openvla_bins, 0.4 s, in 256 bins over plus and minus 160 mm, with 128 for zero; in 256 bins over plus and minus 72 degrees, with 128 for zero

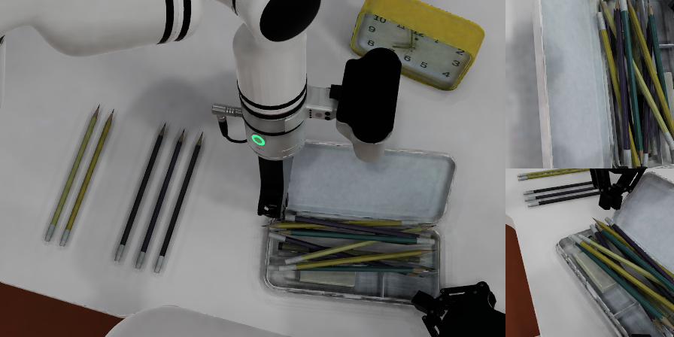R 190 149 718, -59 -21 78, 60 -75 26, 0. L 29 41 724, 7 54 84, -20 83 -51, 9. Camera 752, 0 -33 -94

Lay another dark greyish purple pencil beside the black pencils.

128 128 128 128 128 128 0 128 127 128 128 127 125 42
